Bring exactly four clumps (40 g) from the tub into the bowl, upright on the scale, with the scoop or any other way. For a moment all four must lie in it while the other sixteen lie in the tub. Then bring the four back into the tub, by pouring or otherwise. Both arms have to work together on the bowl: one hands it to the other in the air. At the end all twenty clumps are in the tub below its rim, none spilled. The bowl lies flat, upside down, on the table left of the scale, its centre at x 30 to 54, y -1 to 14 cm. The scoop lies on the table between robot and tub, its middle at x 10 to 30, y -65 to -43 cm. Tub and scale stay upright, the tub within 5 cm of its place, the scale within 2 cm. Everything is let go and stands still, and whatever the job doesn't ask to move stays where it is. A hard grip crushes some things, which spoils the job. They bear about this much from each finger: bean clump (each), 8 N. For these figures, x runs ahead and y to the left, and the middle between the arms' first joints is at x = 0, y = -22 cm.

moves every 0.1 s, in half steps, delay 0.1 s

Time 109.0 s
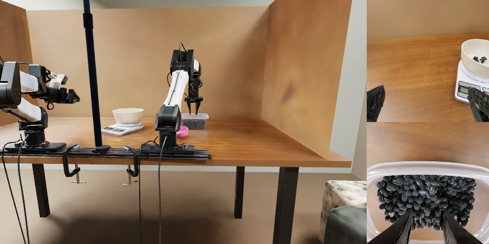C511 R513552557500600501600500504026 L363526518523526594597500476096

R506500498
R506500498
R508500497
R506500498
R506500498
R508500497
R508500497
R506500498
R508500497
R508506497
R508512497
R508516495
R508510495
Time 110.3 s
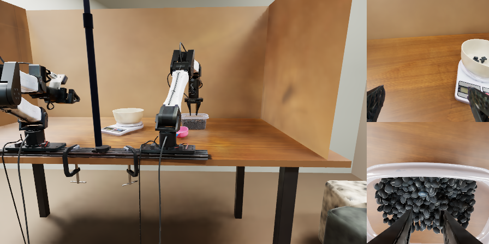C511 R513554557500600501600500505026 L363526518523526594597500476096

R508510495
R508512497
R508514497
R508512495
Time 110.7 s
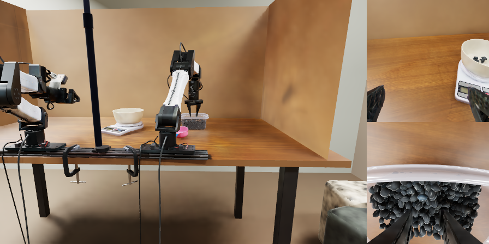C511 R513556557500600501600500505026 L363526518523526594597500476096

R508512497
R508514495
R508516497
R508518495
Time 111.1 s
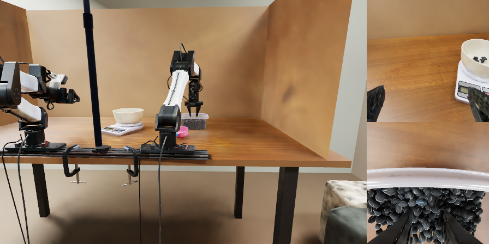C511 R513558557500600501600500505026 L363526518523526594597500476096

R508518495
R508518495
R508514495
R508514495
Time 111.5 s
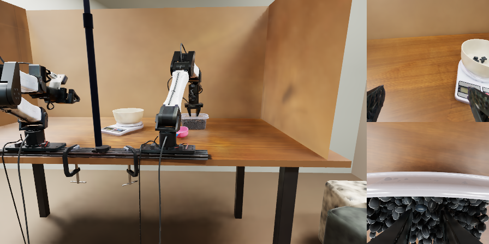C511 R513561557500600501600500505026 L363526518523526594597500476096

R508516497
R508520497
R508516495
R506520494
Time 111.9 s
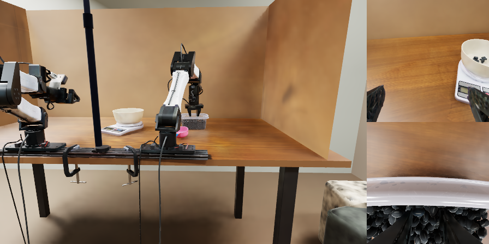C511 R514562557500600502600499504026 L363526518523526594597500476096

R506522494
R504518494
R503512492
R501508492
